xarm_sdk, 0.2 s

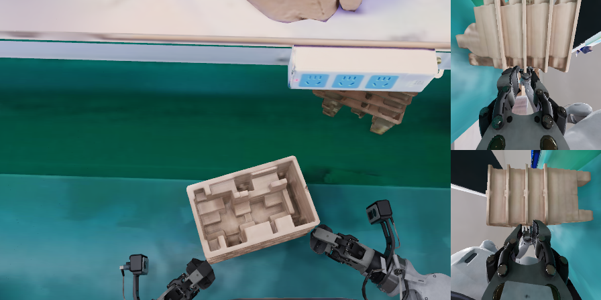R 331 -158 152, 47 88 0, 0 0 -100, 20. L 255 67 154, 71 -71 0, 0 0 100, 20. Camera 190 25 1034, 34 1 -94, 3 -100 0
right.set_servo_cartesian([330.6, -158.0, 151.9, -90.0, -0.1, -28.0])
right.set_gripper_position(140)
left.set_servo_cartesian([255.4, 67.4, 153.7, 89.8, 0.0, 45.2])
left.set_gripper_position(143)

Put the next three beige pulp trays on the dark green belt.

right.set_servo_cartesian([333.0, -150.2, 151.8, -90.0, -0.1, -28.4])
right.set_gripper_position(149)
left.set_servo_cartesian([261.1, 61.6, 151.8, 90.0, 0.2, 45.1])
left.set_gripper_position(151)
